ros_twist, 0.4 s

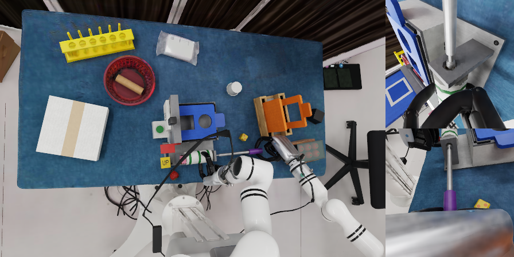R 325 -225 64, -17 76 -63, 98 8 -17, 19, tips -9 99 114, -28 117 144, -26 72 85, -38 80 64, -56 81 57. L 304 -6 69, 62 57 -54, -64 -4 -77, 44, tips 25 92 117, 48 134 138, 41 79 83, 54 82 67, 68 86 54. Camera 348 258 949, 6 -25 -97, 0 -97 25

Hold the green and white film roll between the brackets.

right_twist: {linear: {x: -0.005, y: 0.046, z: 0.001}, angular: {x: 0.00, y: 0.00, z: 0.00}}
right_gripper: {position: 0.000}
right_thumb: {thumb_x: 0.000, thumb_y: 0.000, thumb_z: 0.000}
right_index: {index_x: 0.000, index_y: 0.000, index_z: 0.000}
right_middle: {middle_x: 0.000, middle_y: 0.000, middle_z: 0.000}
right_ring: {ring_x: 0.000, ring_y: 0.000, ring_z: 0.000}
right_little: {little_x: 0.000, little_y: 0.000, little_z: 0.000}
left_twist: {linear: {x: 0.000, y: -0.001, z: 0.000}, angular: {x: 0.00, y: 0.00, z: 0.00}}
left_gripper: {position: 0.020}
left_thumb: {thumb_x: 0.000, thumb_y: 0.000, thumb_z: 0.000}
left_index: {index_x: 0.000, index_y: 0.000, index_z: 0.000}
left_middle: {middle_x: 0.000, middle_y: 0.000, middle_z: 0.000}
left_ring: {ring_x: 0.000, ring_y: 0.000, ring_z: 0.000}
left_little: {little_x: 0.000, little_y: 0.000, little_z: 0.000}
